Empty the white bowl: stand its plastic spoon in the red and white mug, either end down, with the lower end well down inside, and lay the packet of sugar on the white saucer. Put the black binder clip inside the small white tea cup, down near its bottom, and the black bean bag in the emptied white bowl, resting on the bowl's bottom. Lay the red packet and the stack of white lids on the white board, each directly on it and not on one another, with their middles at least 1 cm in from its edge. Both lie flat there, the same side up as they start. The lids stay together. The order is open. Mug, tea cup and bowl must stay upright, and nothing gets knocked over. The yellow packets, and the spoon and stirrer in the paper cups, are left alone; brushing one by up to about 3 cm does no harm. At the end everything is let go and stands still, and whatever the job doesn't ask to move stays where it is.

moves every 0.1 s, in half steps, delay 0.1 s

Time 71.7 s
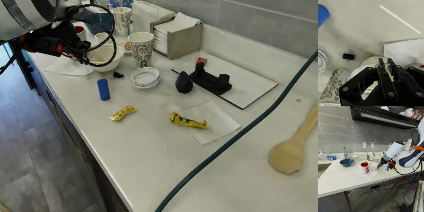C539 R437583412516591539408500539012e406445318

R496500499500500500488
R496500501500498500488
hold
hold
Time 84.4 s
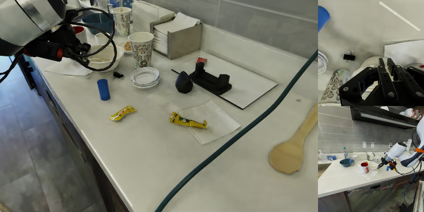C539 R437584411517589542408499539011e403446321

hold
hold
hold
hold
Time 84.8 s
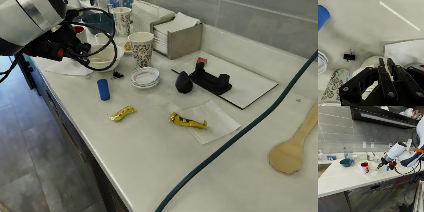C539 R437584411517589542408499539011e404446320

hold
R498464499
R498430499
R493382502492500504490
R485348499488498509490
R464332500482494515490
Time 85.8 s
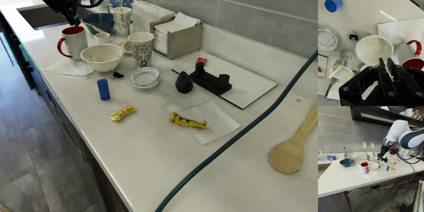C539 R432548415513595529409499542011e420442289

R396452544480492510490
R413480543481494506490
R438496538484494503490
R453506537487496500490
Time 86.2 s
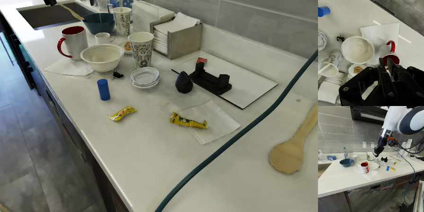C539 R418539419506597522409497540011e420442290

R461510533489496500490
R465512528489496500490
R470512525491496501490
R475512523492496499490
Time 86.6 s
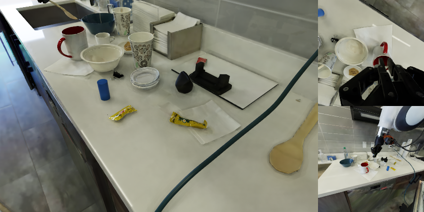C539 R412539423505598519409497540011e416441296

R480512521494496500490e462498535
R483516517494496500490
R486522514494496500490
R491526514494496498490
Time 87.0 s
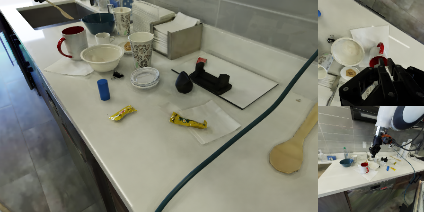C539 R409539424504598517408497540011e413441298

R493526513
R496522511
R498516512
R499514510
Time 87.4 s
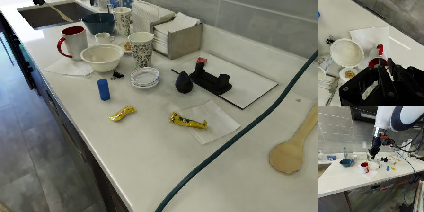C539 R408541425505599516408499540011e411441300

R499512510
R499512510
R500510511
R501508509
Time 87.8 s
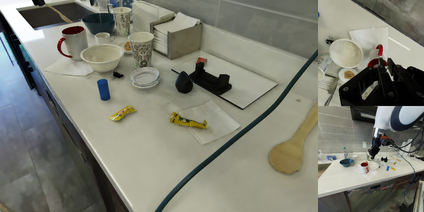C539 R408542425505599515408499539011e410441301

R504504508
R502502505
hold
hold
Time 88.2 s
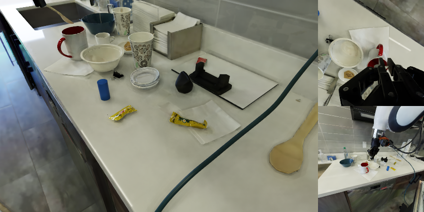C539 R408543426506599515408500539011e409441303

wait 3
R497500497
R497500497
R497500497
R497500497
R497500497
R497500497
R497500497
R497500497
R497500497
R497500497
R497500497
hold
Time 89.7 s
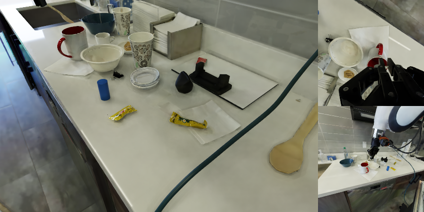C539 R408542426505599515408499539011e409441302

hold
hold
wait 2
R506528513490502505490
R510554525480502508490
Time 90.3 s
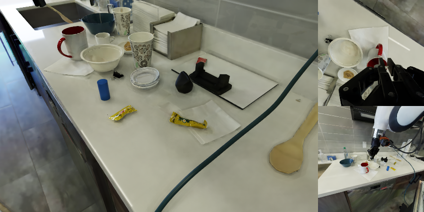C539 R408543426503599515408497539011e408441304

R513560528478500507490
R523564544471498503490
R521562550468498501490
R522556552468498501490
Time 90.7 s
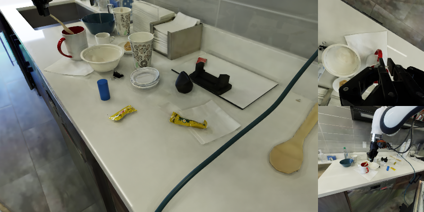C539 R408551427495600505408493540011e401443313

R521546548473498499490
R519542543475496498490
R513538534478496501490
R509532529480498502490
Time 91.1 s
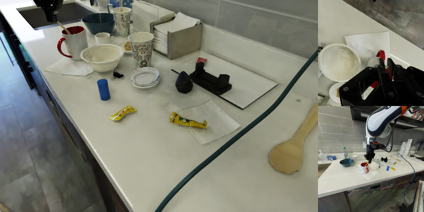C539 R411557432494600494408496540011e392449325

R508528524482498502490
R507526522482498502490
R504520518487498502490
R504520518487498502490
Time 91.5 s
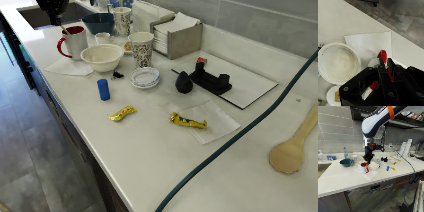C539 R412560434492599489408498540011e389453332

R503522516486498504490
R503522516486498504490
R504520514489498502490
R502516513490500503490
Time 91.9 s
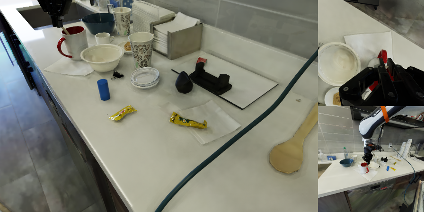C539 R412562435491599485408498539011e388455336

R499512510491500501490
R499508508493498502490
R500508506493498502490
R498508506493498502490
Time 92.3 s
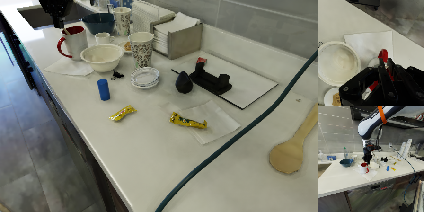C539 R412562436491598484408498539011e388456337

R500508506
R501506504
R501504504
hold
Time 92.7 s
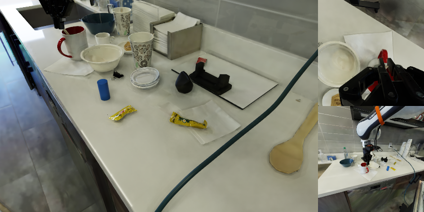C539 R412564436491598481408499539011e388458340

hold
hold
R499496497
R499498496
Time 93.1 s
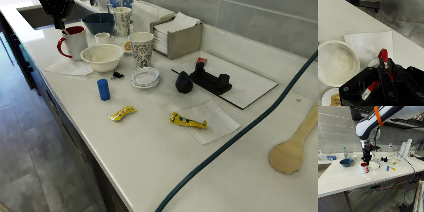C539 R412564437491598481408499539011e388459340

R499498496
R499498496
R499498496
R499498496
R499498496
R499498496
R499498496
R499498496
R499500496
R499500496
hold
R501502498500500500520
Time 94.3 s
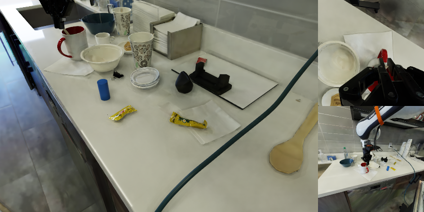C539 R412563437490598481408499539011e388458340

R500502500500500500520
R500502500501500498519
R499500502501500498509
hold
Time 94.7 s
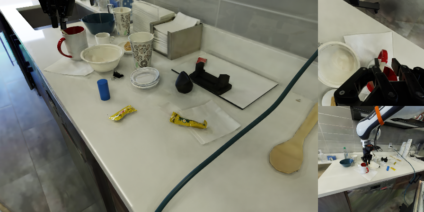C539 R412563436490598481408498539031e388458340

hold
hold
hold
hold
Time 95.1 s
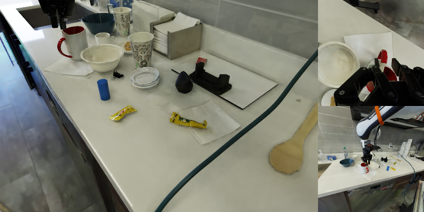C539 R412563436490598481408498539031e388458340

R504500501
R504500501
R506500502
R504500501
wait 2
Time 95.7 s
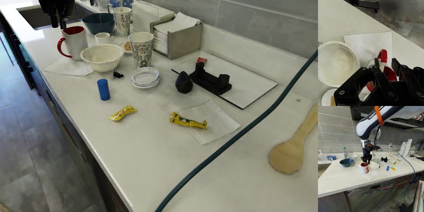C539 R412563436491598481408499539031e388458339

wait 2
R505470498500502500512
R508436496502502501512
R532432482505506498509
R552438467507508498500
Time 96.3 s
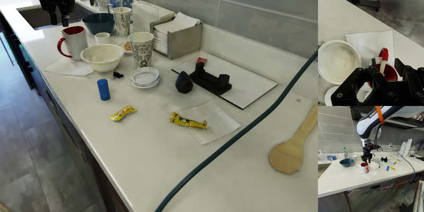C539 R414560437492598483408500539042e389457338

R566454451507510498500
R573482443508512496500
R573500443510512497500
R571512444510512495500
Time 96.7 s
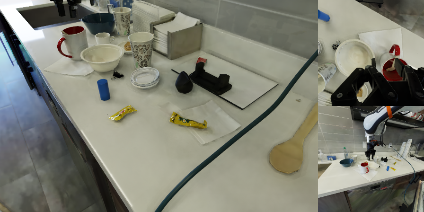C539 R427553431495599488411501545043e393451330

R544512460507508498500
R546514461509508499500
R551516463510508497500
R566518457512510496500
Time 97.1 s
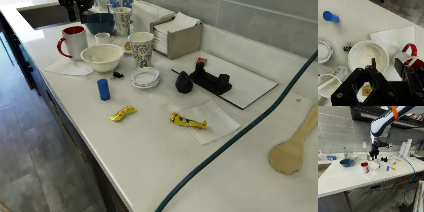C539 R435556425497600491412502548043e397448325

R548512466510508497500
R551512465510508497500
R555512464510508495500
R567516460512510496500
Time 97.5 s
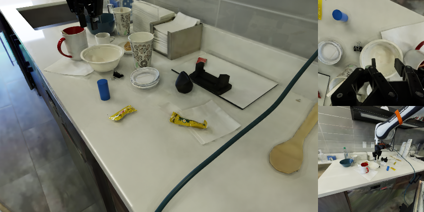C539 R444559420500600496415502552043e400446321

R552512467510508497500
R554512466510510497500
R561512466510510495500
R575516461512510496500
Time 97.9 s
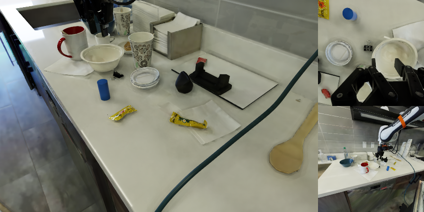C539 R454562414504600501417502556043e404445317

R560510468510508497500
R563512467510508497500
R569512467510508495500
R582516461511508493500
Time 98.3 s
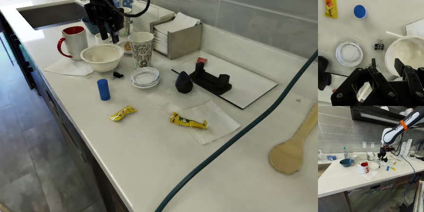C539 R462565409506600505420502560043e406444315

R564510468508506494500e524498485
R567512466508504494500e523498489
R571512468510506495500
R581516463513506494500
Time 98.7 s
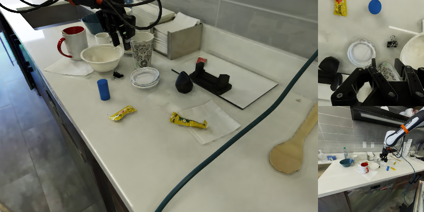C539 R472568404510599508424502564043e409444314

R563512471510504497500
R564518469510504497500
R564520474510506495500
R569522473508506494500
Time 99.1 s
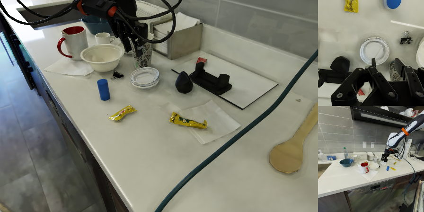C539 R481570399512598513426500567043e411444313

R561522477506506494500
R555524481504504495500
R549524488502502494500
R544522488502502494500
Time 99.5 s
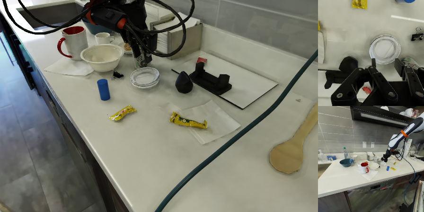C539 R488573395515597517429498570043e411445315

R542520489
R539518491
R534516493
R531516496501500496500
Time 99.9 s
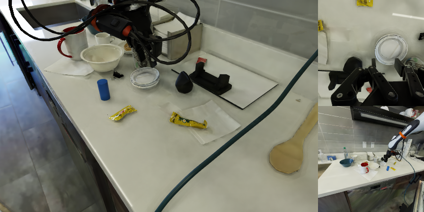C539 R491576393516597517430499571043e412446318

R529518497
R528520499
R524518498
R524514498
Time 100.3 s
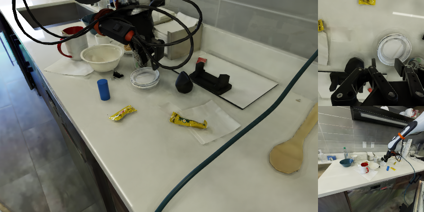C539 R492577392517597518430499571043e412446319

R522508499
R521506501
R520504503
R520504503
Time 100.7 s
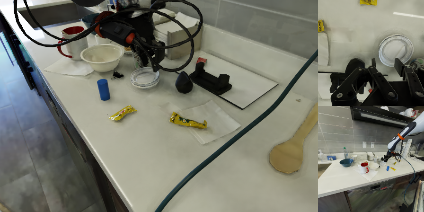C539 R493578392517597518430499571043e412447321

R518504502
R515502505
R511500506
R504498506
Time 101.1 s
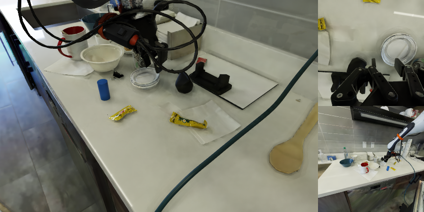C539 R495579392518597518429499571043e412447322

hold
hold
hold
R496500499
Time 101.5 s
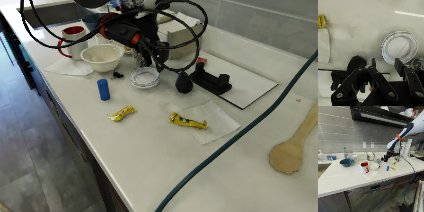C539 R495579392518597518429500571043e412448323

R496500499
R496500499
R496500499
R496500499
R496500499
R496500499
R496500499
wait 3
R497518501
R497536503
R497546503
R504550499
